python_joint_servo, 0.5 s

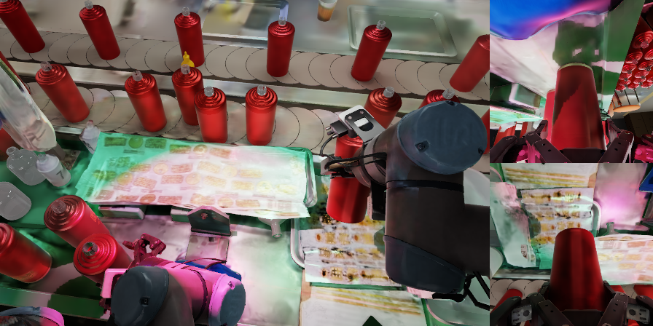R joints 91 -98 119 -137 -89 -1, 513 -165 246, 44 2 -90, -4 100 0, 81. L joints 24 -94 137 -79 -57 -158, 310 304 108, 22 85 -47, -97 26 1, 88. Camera 149 2 770, 56 8 -82, 13 -99 0
right.servo_j([1.582, -1.708, 2.075, -2.386, -1.553, -0.012])
right.gripper.move(0.081)
left.servo_j([0.422, -1.633, 2.394, -1.374, -0.989, -2.755])
left.gripper.move(0.088)

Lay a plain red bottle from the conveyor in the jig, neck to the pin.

right.servo_j([1.895, -1.611, 1.880, -1.920, -1.587, 0.313])
right.gripper.move(0.041)
left.servo_j([0.324, -1.893, 2.190, -1.041, -0.998, -2.633])
